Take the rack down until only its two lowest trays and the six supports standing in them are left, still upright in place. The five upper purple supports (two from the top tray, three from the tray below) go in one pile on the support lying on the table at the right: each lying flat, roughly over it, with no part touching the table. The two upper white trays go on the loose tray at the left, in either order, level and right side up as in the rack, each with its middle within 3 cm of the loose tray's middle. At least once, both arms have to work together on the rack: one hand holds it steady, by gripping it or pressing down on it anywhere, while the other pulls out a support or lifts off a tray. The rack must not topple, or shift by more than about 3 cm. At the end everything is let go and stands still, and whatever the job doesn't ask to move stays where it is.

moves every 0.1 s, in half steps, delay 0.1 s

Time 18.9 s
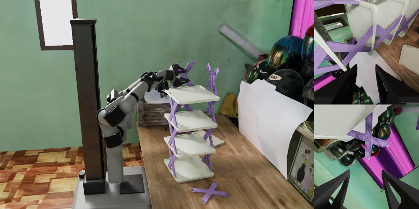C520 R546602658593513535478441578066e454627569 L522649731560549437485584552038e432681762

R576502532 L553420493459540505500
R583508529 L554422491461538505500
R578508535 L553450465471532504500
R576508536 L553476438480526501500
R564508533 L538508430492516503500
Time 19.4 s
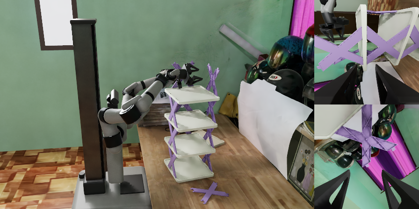C520 R565602665593511535478441578066e471628577 L535631729533520408495598520038e451662760

R557506528 L530532445
R530500518 L510516473
R509498509 L501500492
R497496506 L498496500
R498492502 L498496500
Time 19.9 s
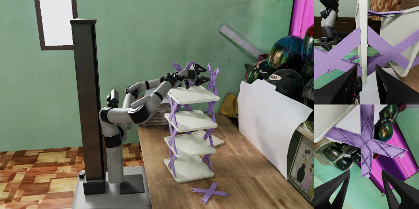C520 R575604669593512535478441577066e479629583 L540636719528520406493598519038e456660757

R498492502 L498496502
R498494502 L500496502
R498496502
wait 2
R517498506500498498500 L508502473
R537498513 L517506446500498498500
R554506517500498500500 L519510434
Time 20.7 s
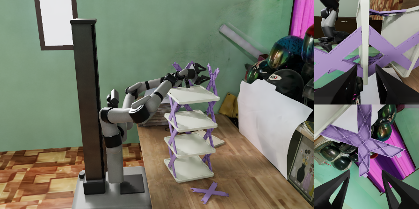C520 R576602670593510537476441577066e481629584 L541635716529519406494598518038e456660757

R556510522 L520512440
R549508523500496502500 L515512466
R541504522 L506508483
R525504511 L506504485500498502489
R509504505 L510504471500498500489
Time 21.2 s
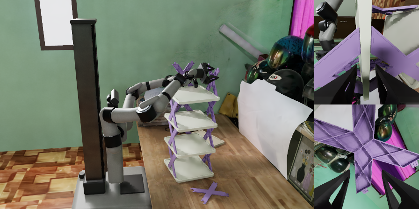C520 R588603674592510538474442577066e488631591 L544637706530519407494598518036e457661756

L505504476500502500494
L505504495
R500500500500500500460 L502504498500500502473
R500500500500500500460 L502502498500500502473
R502500498500500500460 L502502498500500500486
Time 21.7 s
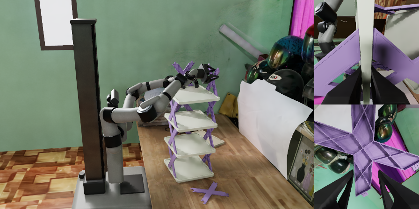C520 R589603674592510538474442577042e489632592 L544637704530518406495598518015e457661756

R500500500500500500470 L500502498502500500486
R500498500500500500470 L502500500500500500486
R500498500500500500470
R500482500
R500466500
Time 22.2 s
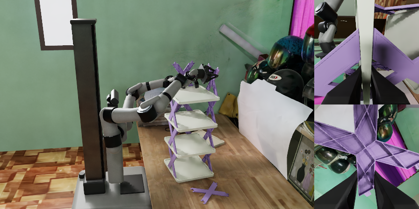C520 R589604674592511538474442577031e489632592 L544637704530518406495598517015e457661756

R500456500
R496442499
R494454497
R494484503
hold
